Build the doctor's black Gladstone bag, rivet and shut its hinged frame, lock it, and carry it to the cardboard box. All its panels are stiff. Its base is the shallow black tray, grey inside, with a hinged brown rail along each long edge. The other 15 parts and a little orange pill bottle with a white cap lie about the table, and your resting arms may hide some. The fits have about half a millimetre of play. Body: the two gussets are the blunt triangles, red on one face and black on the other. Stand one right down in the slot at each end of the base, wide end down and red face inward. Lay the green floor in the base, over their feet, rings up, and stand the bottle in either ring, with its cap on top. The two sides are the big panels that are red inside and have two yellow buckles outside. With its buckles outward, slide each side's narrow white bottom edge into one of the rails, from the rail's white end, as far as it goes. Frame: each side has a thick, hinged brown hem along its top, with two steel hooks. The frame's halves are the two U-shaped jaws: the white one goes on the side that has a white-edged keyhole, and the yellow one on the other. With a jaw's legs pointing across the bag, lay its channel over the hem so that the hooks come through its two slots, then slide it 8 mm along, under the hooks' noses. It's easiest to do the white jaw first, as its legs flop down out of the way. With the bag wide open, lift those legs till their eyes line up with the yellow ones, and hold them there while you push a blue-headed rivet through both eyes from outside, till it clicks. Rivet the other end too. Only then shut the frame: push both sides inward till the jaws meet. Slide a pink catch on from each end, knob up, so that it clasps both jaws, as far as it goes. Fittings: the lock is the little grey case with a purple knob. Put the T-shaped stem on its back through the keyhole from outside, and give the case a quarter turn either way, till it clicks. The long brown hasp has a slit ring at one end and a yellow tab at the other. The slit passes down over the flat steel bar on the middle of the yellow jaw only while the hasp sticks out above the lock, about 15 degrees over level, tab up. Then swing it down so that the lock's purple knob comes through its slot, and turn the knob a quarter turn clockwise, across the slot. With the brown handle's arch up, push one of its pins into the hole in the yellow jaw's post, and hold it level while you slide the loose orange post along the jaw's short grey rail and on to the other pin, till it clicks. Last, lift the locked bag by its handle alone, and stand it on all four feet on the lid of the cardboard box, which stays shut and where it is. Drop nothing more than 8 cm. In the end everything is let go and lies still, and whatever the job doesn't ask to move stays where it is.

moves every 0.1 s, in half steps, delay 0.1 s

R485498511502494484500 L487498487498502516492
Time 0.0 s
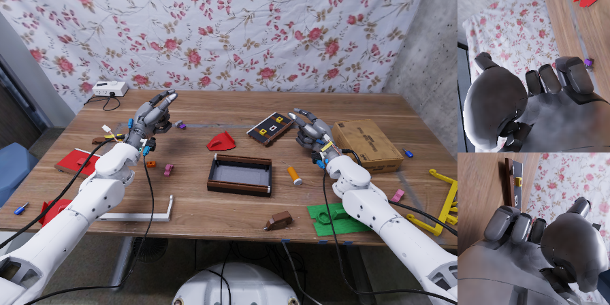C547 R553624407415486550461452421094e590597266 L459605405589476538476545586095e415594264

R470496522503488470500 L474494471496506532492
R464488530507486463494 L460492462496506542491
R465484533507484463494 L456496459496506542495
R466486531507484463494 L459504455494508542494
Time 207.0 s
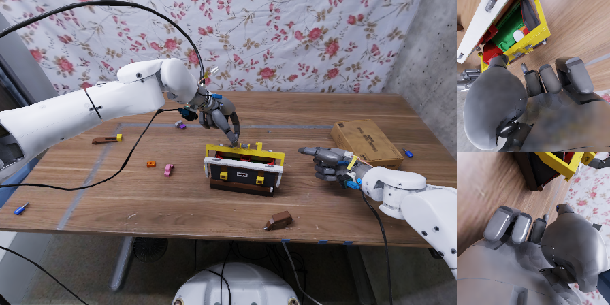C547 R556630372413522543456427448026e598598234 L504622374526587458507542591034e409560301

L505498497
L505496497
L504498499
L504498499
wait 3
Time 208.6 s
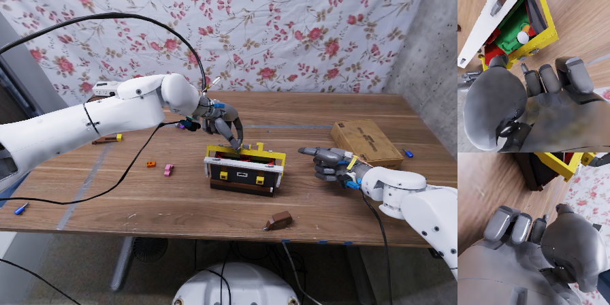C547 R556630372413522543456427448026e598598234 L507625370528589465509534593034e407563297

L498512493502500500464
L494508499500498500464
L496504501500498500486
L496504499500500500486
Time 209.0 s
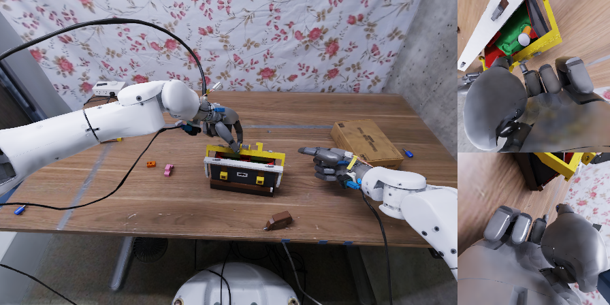C547 R556630372413522543456427448026e598598234 L507626370528589465509534594016e407564296

L496504499500500500486
L496504499
L498502500
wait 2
L502502499
L509504496
L507504496
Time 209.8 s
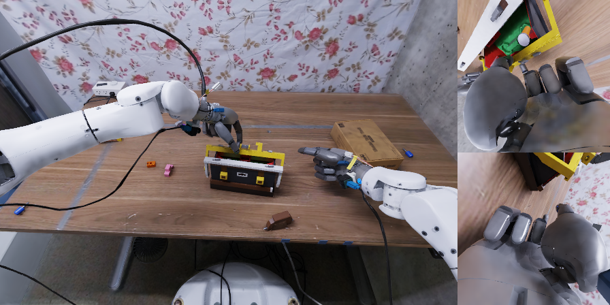C547 R556630372413522543456427448026e598598234 L507626370528589466509533594016e407564296

L507504496
L500500500
hold
L500498500
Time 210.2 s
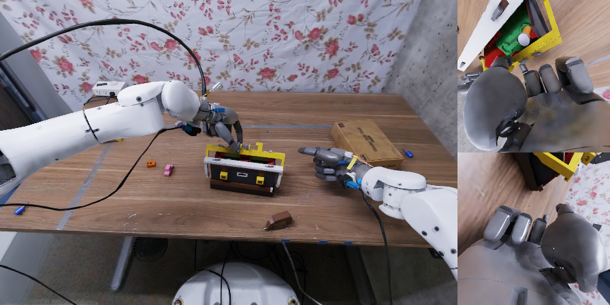C547 R556630372413522543456427448026e598598234 L507626370528590466509533594016e407564297

hold
L502496509489500502490
L504492519476500505490
L506488528470500505490
L508486535472500506490
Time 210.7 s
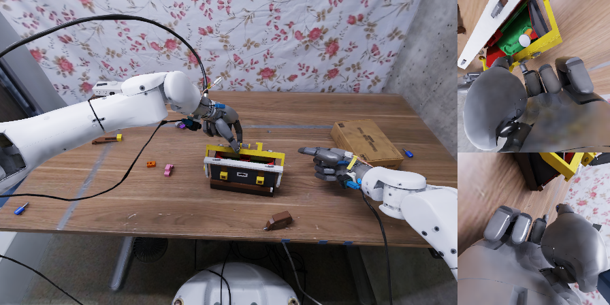C547 R556630372413522543456427448026e598598234 L507626371527585455508544589016e411562300

L510488537474500506490
L510488537473500508490
L508492535476500507490
L507494530480500506490
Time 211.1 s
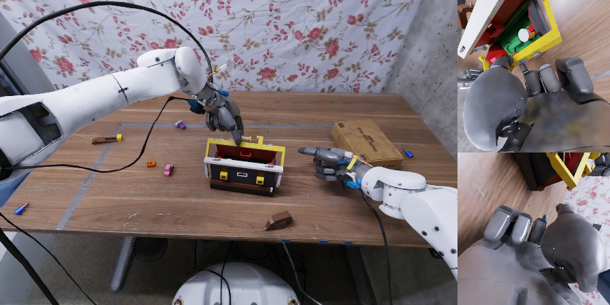C547 R556630372413522543456427448026e598598234 L508624376523575438507562578016e423557310

L506496526483498504490
L507498522485498505490
L507498522485500505490
L507498522485500505490
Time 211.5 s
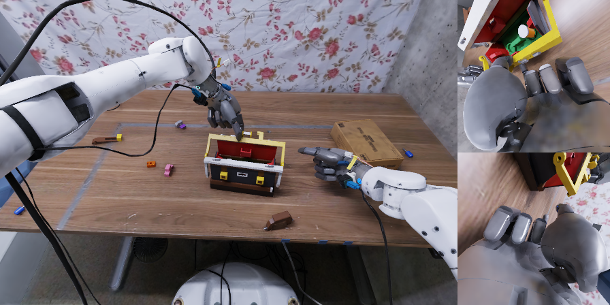C547 R556630372413522543456427448026e598598234 L508624380522567429505572569016e435553316

L506498518488500505490
L506498510495500503490
L505498505
hold
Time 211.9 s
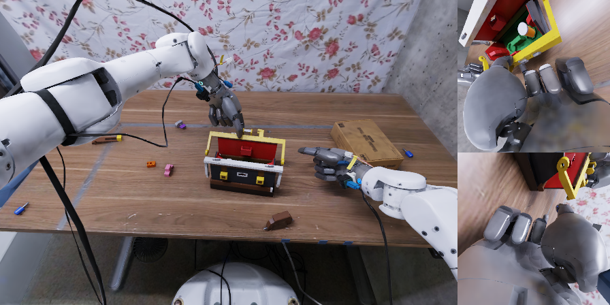C547 R556630372413522543456427448026e598598234 L509624382521562424504577564016e448549318

hold
hold
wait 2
L502500500500500500524
L502500500500500500524
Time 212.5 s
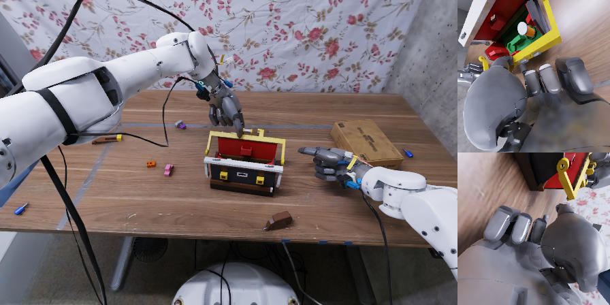C547 R556630372413522543456427448026e598598234 L509624382520562424504577564017e448548318

L502500500500500500517
hold
hold
hold
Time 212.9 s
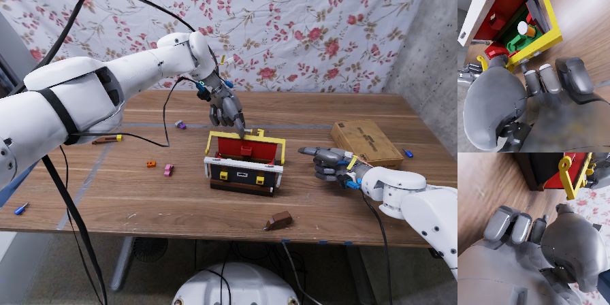C547 R556630372413522543456427448026e598597234 L509624382520562424504577564034e448548318

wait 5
R538474505496502491500 L499468506502500500500
R574446509493504480500 L499440512504500499500
R590440520496504474505 L472436506509502496500
R579454521499504477505 L444450493514502495500
R573474513497504479500 L422466483514502495500
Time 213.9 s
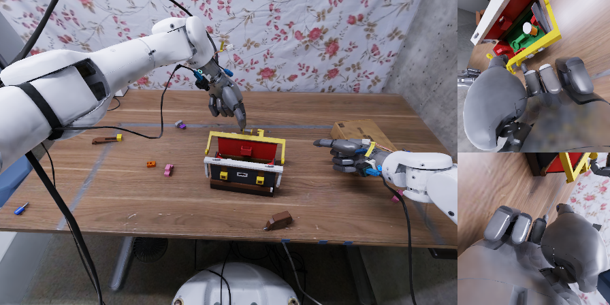C547 R570623374418536544445431453029e604593238 L506613383520566428506573568034e438546318

R550484508497502485500 L440484486509500498500
R553488511497502485500 L444484485509500498500e422488475
R561496511496502483500 L442478478511504497500e411484468
R577496512495504478500 L421472477515504497500
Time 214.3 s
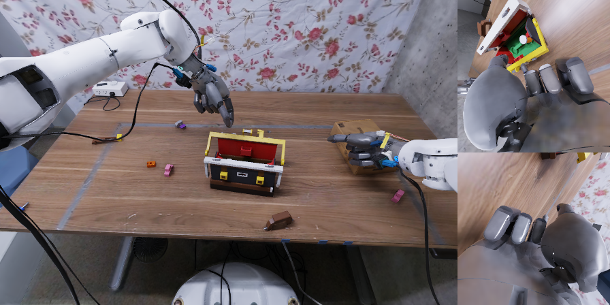C547 R579621375422545544438436455029e609590241 L498610379521570431509568572034e422547314

R555494509497502485500 L439480487511500498500
R553498509498502483500 L459486476514500495500
R564502509494502480500 L468492461518504492500
R577504512493504478500e539456520 L460492453522506493500
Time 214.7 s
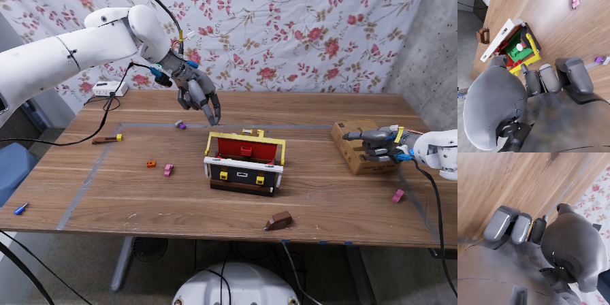C547 R592621377430557544428444459029e615584244 L488604374522577440514558580034e407545305

R551500508495502485500e528466513 L466500469513502497500
R551502508495502485500 L502514467511502497506
R560508508496502481500 L534526461516504494506
R578508510495504476500 L548532448518506492500
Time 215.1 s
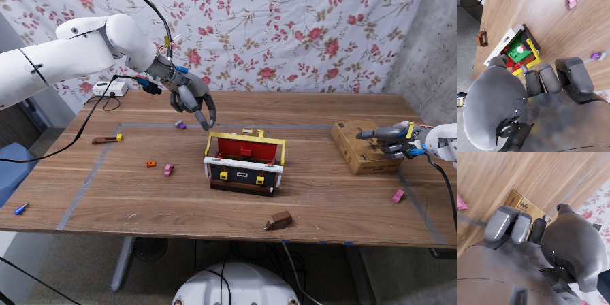C547 R602621378437565543423450461029e619579247 L487604370524582448517549586038e398546298

R548506507495502485500 L528526461511504497500
R546506507495502486500 L531528466509504496500
R558508508494502482500 L544530470514502495500
R576508510495504478500e522460518 L556538456514504495500
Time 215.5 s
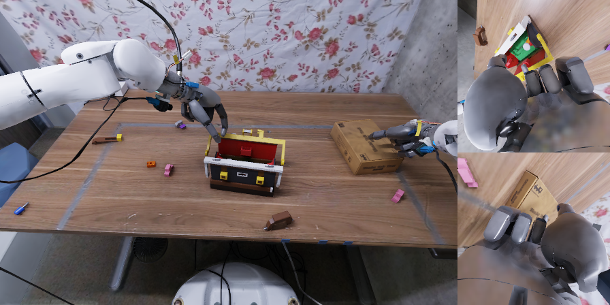C547 R613623380446573542416458464029e622574249 L495609364526586457521538590039e396550293

R551504508497502485500e518468512 L540532462509504496500
R554508507495502485505 L516518477
R562512509494502482505 L502508492
R575512512495504478500 L496504499
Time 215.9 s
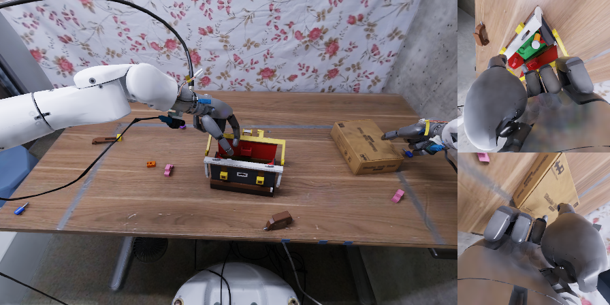C547 R627626381457581540411469468033e625568252 L501613359527588461524533591039e396553291

R549504510497502485500
R548508507495502486500
R559514510496502483500
R575518512495504478500
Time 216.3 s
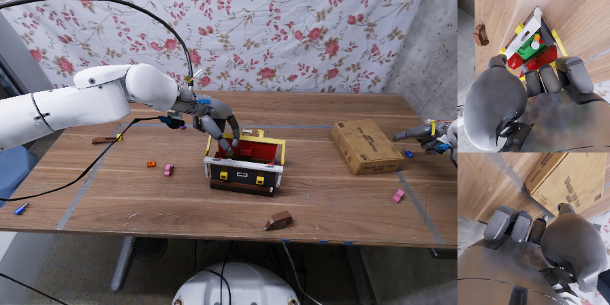C547 R636628383466586538408477469033e626566255 L501613359528588461524533592039e395553291

R548510507497502487500
R543516508497502489500
R553526511495502485500
R562534509494504482500
